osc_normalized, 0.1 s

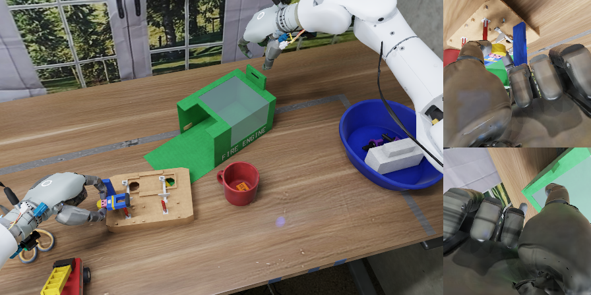R 747 -242 221, 22 -24 -95, -90 -42 -10, 40, tips -60 -137 234, -56 -187 236, -23 -142 136, -2 -144 133, 17 -151 126. L 513 195 106, 3 -39 -92, 99 -12 8, 17, tips -75 150 217, -76 177 219, -45 148 126, -24 150 123, -4 157 116. Camera 39 67 852, 59 -17 -79, -28 -96 0

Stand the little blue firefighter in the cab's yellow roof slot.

[0.000, 0.000, 0.000, 0.000, 0.000, 0.000, 0.11, 0.000, 0.000, 0.000, 0.000, 0.000, 0.000, 0.000, 0.000, 0.000, 0.000, 0.000, 0.000, 0.000, 0.000, 0.000, 0.003, 0.000, 0.009, 0.000, 0.000, 0.000, 1.00, 0.000, 0.000, 0.000, 0.000, 0.000, 0.000, 0.000, 0.000, 0.000, 0.000, 0.000, 0.000, 0.000, 0.000, 0.000]
